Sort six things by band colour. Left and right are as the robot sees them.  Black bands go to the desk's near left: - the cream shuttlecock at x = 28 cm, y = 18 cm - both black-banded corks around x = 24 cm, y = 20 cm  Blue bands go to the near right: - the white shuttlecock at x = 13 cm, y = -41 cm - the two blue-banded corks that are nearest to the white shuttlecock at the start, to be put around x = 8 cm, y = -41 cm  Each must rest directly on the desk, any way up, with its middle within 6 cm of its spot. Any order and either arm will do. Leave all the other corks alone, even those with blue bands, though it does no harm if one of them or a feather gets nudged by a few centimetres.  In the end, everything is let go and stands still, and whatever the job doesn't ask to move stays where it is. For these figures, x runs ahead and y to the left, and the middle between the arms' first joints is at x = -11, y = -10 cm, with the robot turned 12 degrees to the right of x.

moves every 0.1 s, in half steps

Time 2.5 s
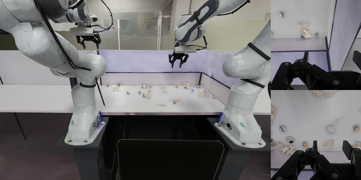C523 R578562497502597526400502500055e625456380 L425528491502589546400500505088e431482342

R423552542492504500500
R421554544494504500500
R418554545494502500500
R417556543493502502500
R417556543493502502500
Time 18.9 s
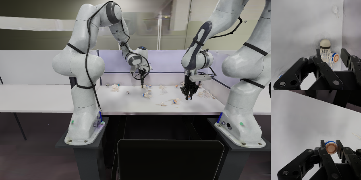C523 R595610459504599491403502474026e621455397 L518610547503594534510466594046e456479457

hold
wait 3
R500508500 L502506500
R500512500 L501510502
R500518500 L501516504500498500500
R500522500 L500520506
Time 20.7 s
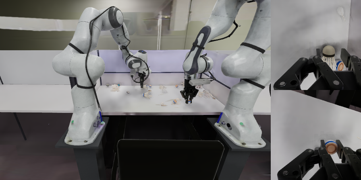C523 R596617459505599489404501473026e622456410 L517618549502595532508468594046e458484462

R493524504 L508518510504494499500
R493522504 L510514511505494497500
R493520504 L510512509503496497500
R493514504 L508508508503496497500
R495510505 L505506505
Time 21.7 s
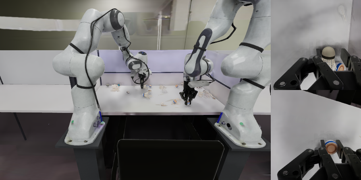C523 R595620460504599490403502474026e623457417 L517620551502594533507467594046e459486463

R499504498 L504502501
hold
hold
hold
hold
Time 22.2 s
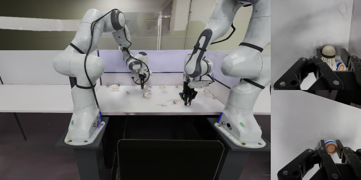C523 R595621459504599490403501474026e623457418 L518620550502594534506466594046e460486463

hold
R504498501
R504498501
R504498501
R502498500
R502498500
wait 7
R502496500502500499528 L499500498500500500460
R502496500502500499528 L499500498500500500460
R502496500500500498528 L499500498500500500460
R502498499500500498520 L499500498500500500471
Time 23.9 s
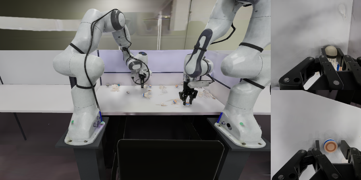C523 R595621460504599490403502475047e623457418 L518620551502594534506466594026e460486463

R503498497500500500508 L499500498500500500474
R503498497 L499500498500500500474
R503500497 L499500498500500500474
L499500498
L499500498
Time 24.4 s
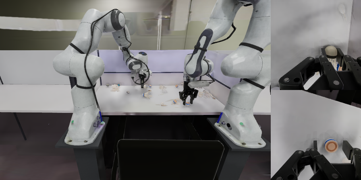C523 R595620459505599491403502475055e623457417 L518620551502594534506466594026e460486463

L499500498
L499500498
L499500498
L499500498
L499500498
L499500498
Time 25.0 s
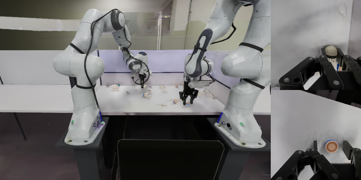C523 R596620459504599490403502475055e623457417 L518620551502594534506466594026e460486463

L499500498
R498464500 L498464491
R498428500 L498428483
R488404507502490499500 L480418466498488500490
R479390519507484496500 L457418450494474499490
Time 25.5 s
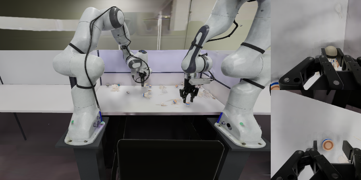C523 R594614459502599489404499474055e621456406 L518615550503594535504465594026e458483460

R459398533507480496500 L436432434490462499490
R445414537504480499500 L427446423488456499490
R431434542501480502500 L426458419486456498490
R423452544497478503500 L426464419486454498490
R418464547495478505500 L427468421488454499490
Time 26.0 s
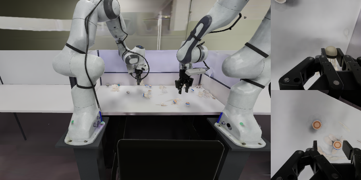C523 R585599465504600495408502461055e620456389 L506608539497595530479470593026e454472451

R415472550495478503500 L427468423490454499490
R412482552495478503500 L427470423489454501490
R410490553493478502500 L426470425491452502490
R407498555491480502500 L424472425491452502490
R406502559491480502500 L426472427494452500490
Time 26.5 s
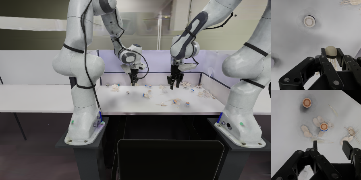C523 R572594471503600499415502448055e619455393 L495606528490596524457474586026e451466443

R407506563491484502500 L426474425494452500490
R407510565491484502500 L428476426494452500490
R408514567491486502500 L428478426495454503490
R406516567491486504500 L430478426495454503490
R406520569491486504500 L430480426497454503490
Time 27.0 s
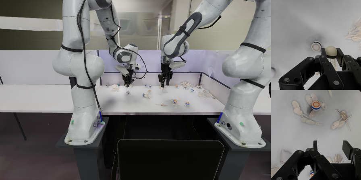C523 R555592479502600500425502434055e619457411 L480605515482597518433475569026e447461434

R408524569491486502500 L430480426497452503490
R406528567493486502500 L430482426497452503490
R406532567493486502500 L432482427499452504490
R410538568496486501500 L434484429499454504490
R416544571496488499500 L434486429499454504490
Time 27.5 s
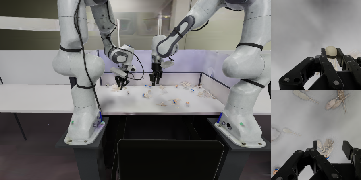C523 R538593487500600500435500424055e617462428 L468606503475596512416473548026e444458427

R418554572496488499500 L431488431501454504490
R419560572496488499500 L431490433501454504490
R445556562496494499500 L448488452501466504490
R454562558497494497500 L453488457503470505490
R465562557497494497500 L456490462503472505490
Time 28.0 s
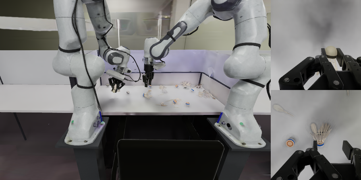C523 R525598493499600500443499418055e612470440 L458608492471596506408471526026e442457422

R467562556499494496500 L458490464502474507490
R477556550 L465488476502482507490
R486558546499498496500 L468488481502484507490
R493558542499498496500 L470488486503486505490
R498558541499498496500 L470488488503486505490
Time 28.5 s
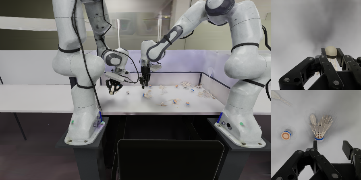C523 R520602496498600500447499415055e609474446 L454610487469595503406469515026e441456421

R500558539499496496500 L472488489503488505490
R500558539 L473486491503490505490
R500558539 L475486492503490505490
R498558539499498496500 L475486492503492505490
R499556537 L477486494503492505490
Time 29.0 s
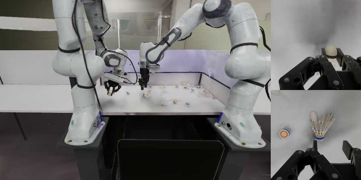C523 R518605497499600500449499414055e607477448 L451611484468595501406468508026e440456421

R503552536 L480484497503494505490
R506546534 L485482500503496505490
R510544534 L487480503
R512540534 L488480505
R512540532 L488480505
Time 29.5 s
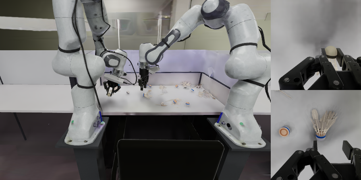C523 R518606498499600500450500413055e607478449 L450611483467594501406467506026e440456421

R510540525 L488480505
R505534514 L490482506
R501524502 L495486505
R499512498 L498492501
R499500496
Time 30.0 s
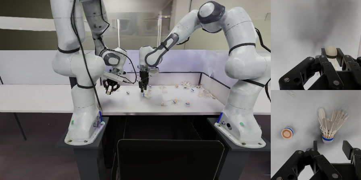C523 R519612502500600499450499414055e606483453 L448608484465594502406465505026e439456418

R501492494 L500504498
R501490494 L500506498
R503490495 L502504500
R505490495 L502504500
R507492498 L502504500
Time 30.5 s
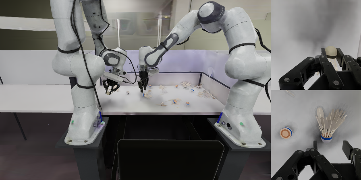C523 R518612502500600499449499414055e606483453 L448608484465594502406465505026e439456418

R507492498 L502504500
R507494498 L502504500
R507496496 L502504500
R505500495 L502504500
R506502493 L502504500
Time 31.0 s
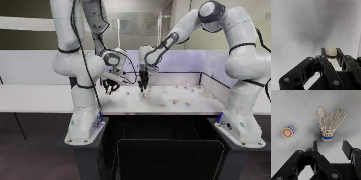C523 R518611502501600500449500414055e606483453 L448608484465594502406465506026e439456418

R505502495 L502504500
R503502497 L502504500
L502504500
L501504502
L503502503
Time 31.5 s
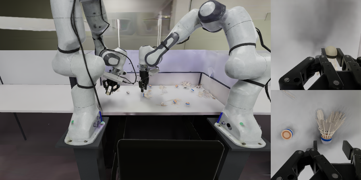C523 R519611501501600499449500414055e606482453 L448609484465594502406465506026e439456418

L503502503
L503500505
L503500505
L503500505
L503500503
hold
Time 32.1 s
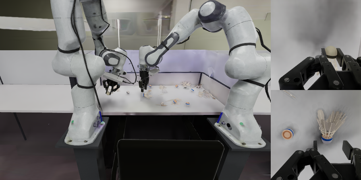C523 R519611501501600500449500414055e606482453 L448609484466594502406465506026e440456418

hold
hold
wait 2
R500506500 L500504500
R500512500 L500510500
R500518500 L500514500
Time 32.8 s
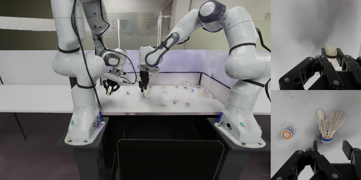C523 R519611501500600500449500414055e606482453 L448609484466594501406466506026e440456419

R500522502 L500518500
R498526501 L498520501
R495530503 L497520503
R493532502 L497520503
R491534502 L497520503
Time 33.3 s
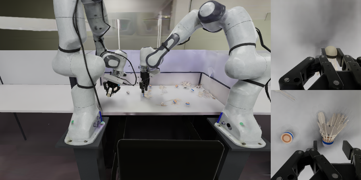C523 R520614501500600499448499414055e606483453 L449613484466594501406466508026e441457423

R489536503 L495520503
R489538503 L495520503
R489538503 L495520503
R488538505 L495520503
R488538505 L495520503
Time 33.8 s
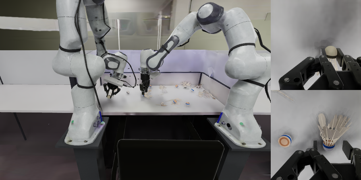C523 R521617501500600499449499414055e606484454 L449616484466594501406466508026e442458426

R488532505 L495514503
R486530505 L495514503
R486530507 L495514503
R486528507 L495512503
R486528507 L495512503
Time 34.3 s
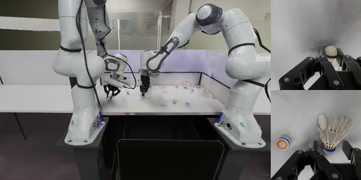C523 R521620501500600499449499414055e605485455 L449618484466594501406466508026e442459430

R486524507 L495508503
R485520509 L495504503
R485518509 L495502503
R485518509 L495500503
R485516509 L496500501
